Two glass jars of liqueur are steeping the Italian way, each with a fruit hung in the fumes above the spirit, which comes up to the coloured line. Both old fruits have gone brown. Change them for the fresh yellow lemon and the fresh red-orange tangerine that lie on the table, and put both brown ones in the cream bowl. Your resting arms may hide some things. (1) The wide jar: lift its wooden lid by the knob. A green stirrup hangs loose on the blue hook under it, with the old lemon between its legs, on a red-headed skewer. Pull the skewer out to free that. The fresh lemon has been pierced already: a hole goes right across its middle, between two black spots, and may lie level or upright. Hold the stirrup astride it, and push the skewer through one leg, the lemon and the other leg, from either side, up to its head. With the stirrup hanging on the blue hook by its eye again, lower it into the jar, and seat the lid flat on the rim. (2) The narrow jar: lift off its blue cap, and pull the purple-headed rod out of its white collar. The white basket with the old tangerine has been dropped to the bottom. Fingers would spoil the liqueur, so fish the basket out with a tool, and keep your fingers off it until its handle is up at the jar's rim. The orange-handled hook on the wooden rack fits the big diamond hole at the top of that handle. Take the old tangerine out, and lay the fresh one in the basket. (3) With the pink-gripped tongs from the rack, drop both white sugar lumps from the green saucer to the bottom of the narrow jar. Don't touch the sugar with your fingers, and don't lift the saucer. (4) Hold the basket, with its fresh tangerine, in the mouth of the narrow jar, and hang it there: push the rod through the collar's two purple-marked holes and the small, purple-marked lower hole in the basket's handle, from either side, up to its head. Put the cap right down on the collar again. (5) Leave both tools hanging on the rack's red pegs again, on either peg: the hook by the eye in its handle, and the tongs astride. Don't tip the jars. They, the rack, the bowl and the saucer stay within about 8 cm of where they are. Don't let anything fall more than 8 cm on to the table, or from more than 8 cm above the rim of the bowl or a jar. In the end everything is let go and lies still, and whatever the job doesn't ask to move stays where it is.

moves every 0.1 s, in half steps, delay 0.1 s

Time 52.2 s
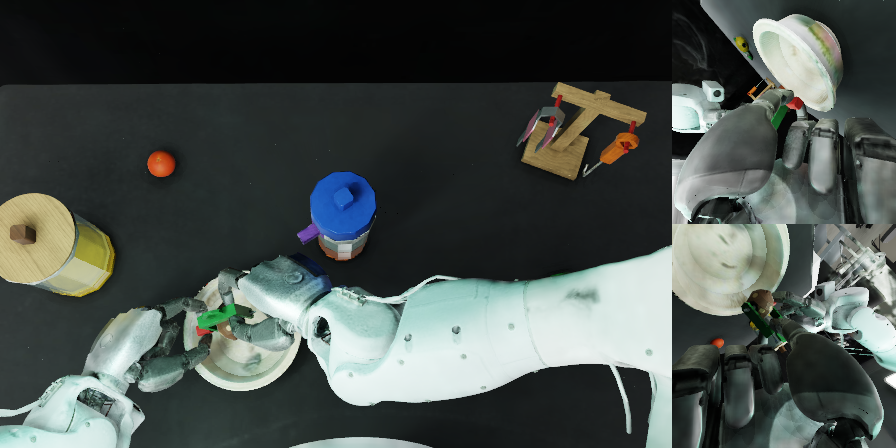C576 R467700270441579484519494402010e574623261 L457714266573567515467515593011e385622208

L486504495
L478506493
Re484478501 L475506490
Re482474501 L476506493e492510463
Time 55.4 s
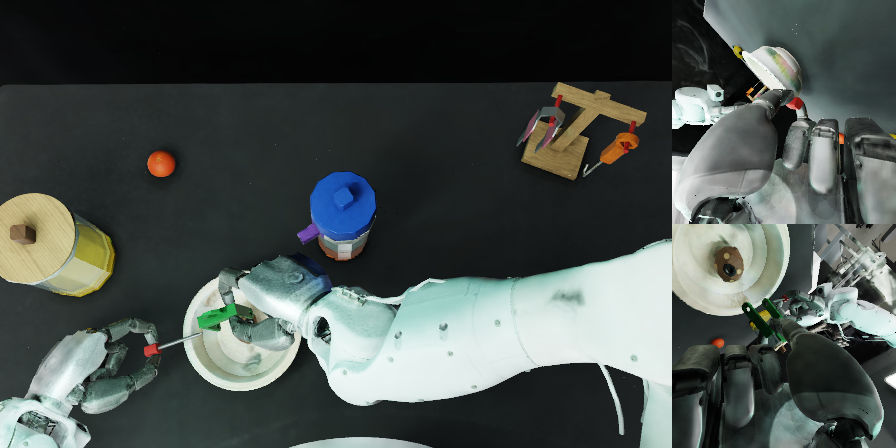C576 R467700270441579484519494402010e570617261 L438719259573567515467515593010e382627188

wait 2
R500498498498500502492e508506501
R502494496495500510492e526522500
R508490495491502521492e548542495
R518484499486508529492e571560488
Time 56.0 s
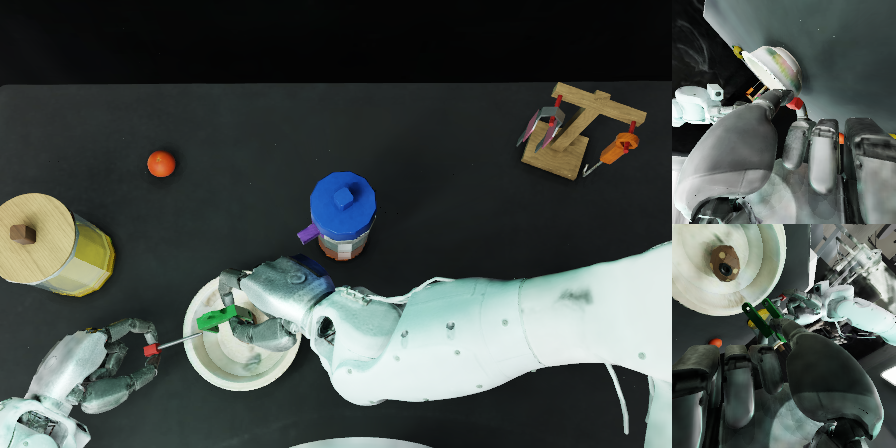C576 R467699270437576482519493402010e574620261 L438719259573567515467515593010e382627188

R530480504486512533492e588574477
R549482513488516537492e601582460
R571488520492520536492e608582441
R591494524496522532492e611574423
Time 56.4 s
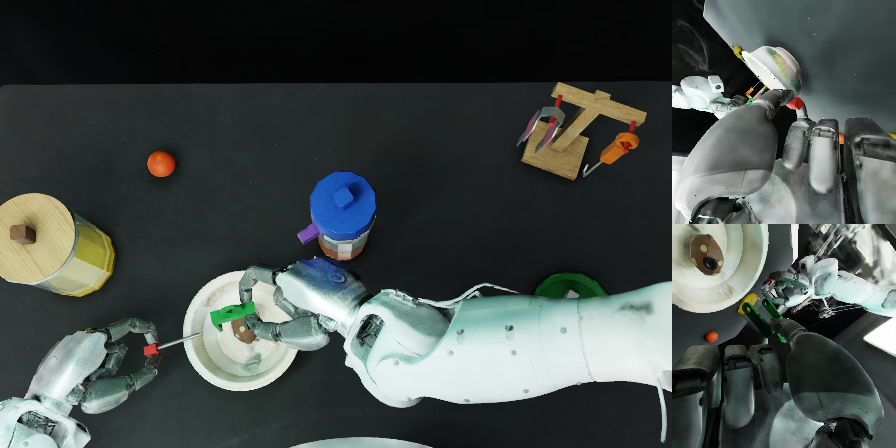C576 R475695271418555483513488402010e592635254 L438719259573567515467515593010e382627188

R609502521498524528492e606562408
R623512516503526520492e599544398
R628518508507524512492e587526393
R624520498508522504492e575508396
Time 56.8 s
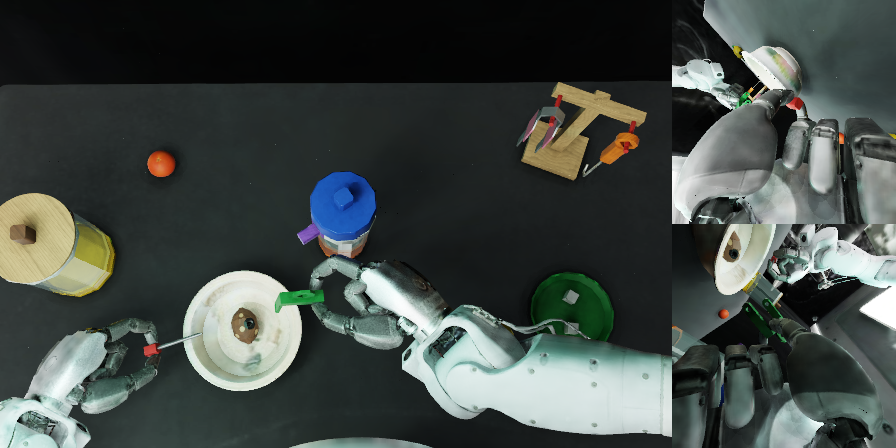C576 R498696274408539498498491400010e613646236 L438719259573567515467515593010e382627188

R615518489508518501492e560494406
R595516486508512497492e545486423
R571512484506508494492e530484444
R543506489502506496492e516488467
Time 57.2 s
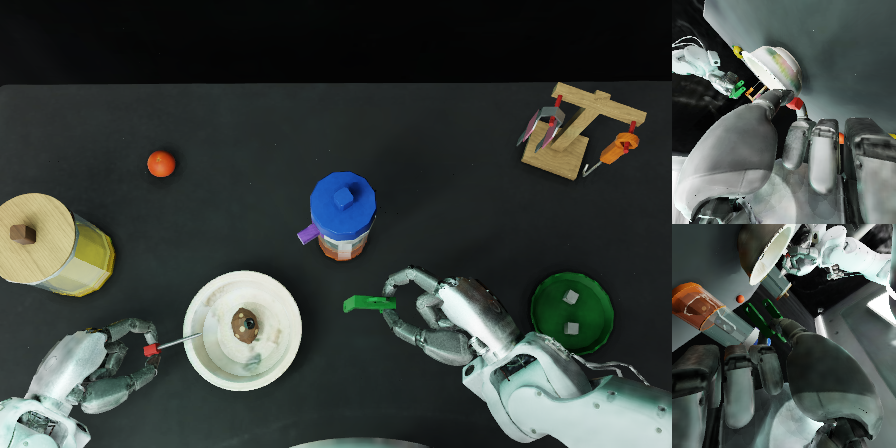C576 R520699272408539511487497401010e625646218 L438719259573567515467515593010e382627188

R516502497e507496486
hold
hold
hold
